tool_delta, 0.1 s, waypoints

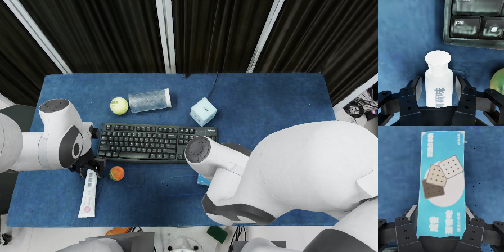R 145 844 149, 37 93 -5, -12 -1 -99, 56. L -340 850 169, -1 94 -34, 100 1 -1, 46. Camera 873, 1 92 38, 100 -1 0

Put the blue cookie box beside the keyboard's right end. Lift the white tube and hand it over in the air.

R502500499501500500493 L499500500500501501454
